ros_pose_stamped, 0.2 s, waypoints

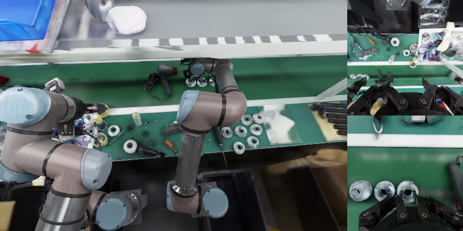R 763 -239 48, 0 0 -100, 0 100 0, 33. L 375 271 407, 44 3 -90, 0 100 3, 87. Camera 73 -3 968, 41 -8 -91, -9 -99 5
right_pose: {position: {x: 0.7626, y: -0.2393, z: 0.0484}, orientation: {x: 0.001, y: -1.000, z: 0.001, w: 0.000}}
right_gripper: {position: 0.0332}
left_pose: {position: {x: 0.3753, y: 0.2707, z: 0.4075}, orientation: {x: 0.004, y: 0.974, z: 0.014, w: 0.226}}
left_gripper: {position: 0.0869}

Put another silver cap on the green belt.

right_pose: {position: {x: 0.7694, y: -0.2336, z: 0.0348}, orientation: {x: 0.001, y: -1.000, z: 0.001, w: 0.001}}
right_gripper: {position: 0.0538}
left_gripper: {position: 0.0876}
